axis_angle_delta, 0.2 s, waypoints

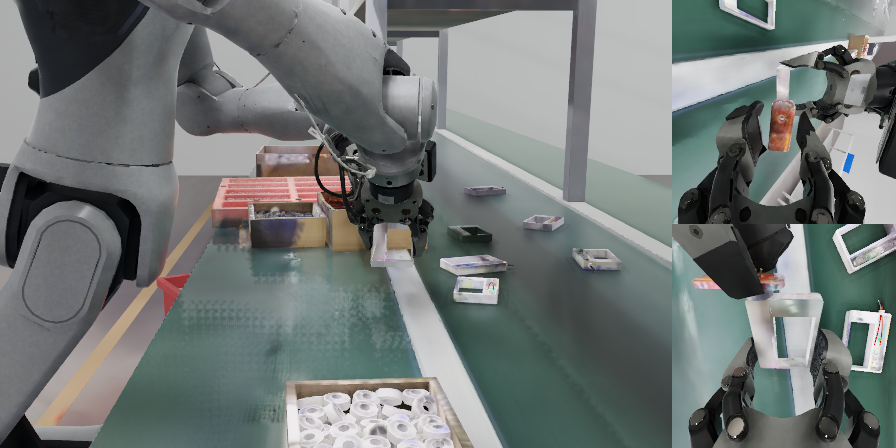R 387 -168 62, 8 61 -79, 99 -12 0, 60. L 372 -106 100, 24 -80 -55, -8 -58 81, 32. Camera 282 -1275 309, 2 98 -19, 100 -2 0

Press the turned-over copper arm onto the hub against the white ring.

right position: 0.0 0.0 0.0; rotation: -0.41 0.19 0.89 0.2; gripper: 2.1
left position: 0.0 0.0 0.0; rotation: 0.36 0.93 0.03 0.4; gripper: 3.4
